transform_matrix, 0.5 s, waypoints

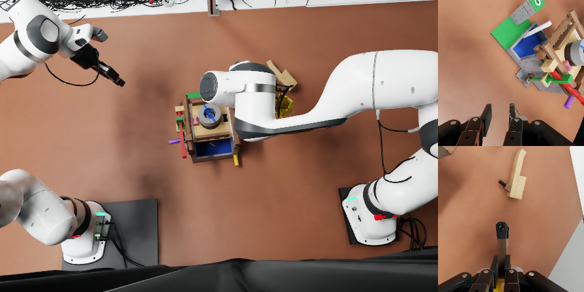R 318 -173 296, 28 -60 -75, 57 -52 64, 12. L 433 351 273, -20 -50 -84, -58 -63 51, 27. Camera -165 28 1171, 35 -1 -94, -6 -100 -1
right matrix: 0.768 0.574 0.284 0.318 0.609 -0.516 -0.603 -0.173 -0.200 0.636 -0.746 0.296; gripper: 0.012
left matrix: 0.787 -0.585 -0.195 0.433 -0.593 -0.631 -0.501 0.351 0.170 0.510 -0.843 0.273; gripper: 0.027

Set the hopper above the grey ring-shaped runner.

right matrix: 0.968 0.033 0.249 0.302 0.150 -0.870 -0.469 -0.075 0.202 0.492 -0.847 0.309; gripper: 0.000
left matrix: 0.788 -0.584 -0.194 0.433 -0.592 -0.631 -0.502 0.351 0.171 0.511 -0.843 0.273
